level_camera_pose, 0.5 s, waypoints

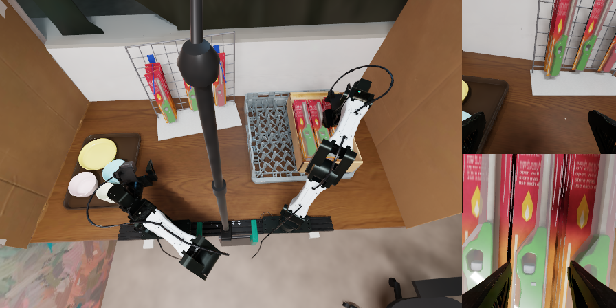R 411 740 570, 2 92 38, 100 -5 8, 49. L -372 776 393, -10 13 99, 99 -12 11, 91. Camera 976, -1 87 49, 100 1 0
R603685393502592538600495508049 L407694348490513599599488511091

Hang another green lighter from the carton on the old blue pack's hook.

R616690394503597524600496505051
